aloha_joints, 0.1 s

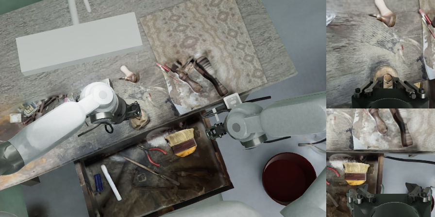R joints 52 37 -129 122 134 -9 36, 334 -256 78, 18 3 -98, 17 -99 0, 89. L joints -7 -61 71 -83 -146 27 -47, 445 -5 38, 4 -31 -95, 0 -95 31, 19. Camera 118 -10 1330, 25 -6 -97, -24 -97 0
[-0.127, -1.067, 1.244, -1.457, -2.550, 0.464, -0.812, 0.22, 0.907, 0.654, -2.251, 2.136, 2.332, -0.166, 0.632, 1.00]

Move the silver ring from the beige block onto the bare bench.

[-0.145, -1.049, 1.236, -1.487, -2.570, 0.464, -0.833, 0.00, 0.907, 0.654, -2.251, 2.136, 2.332, -0.166, 0.632, 1.00]
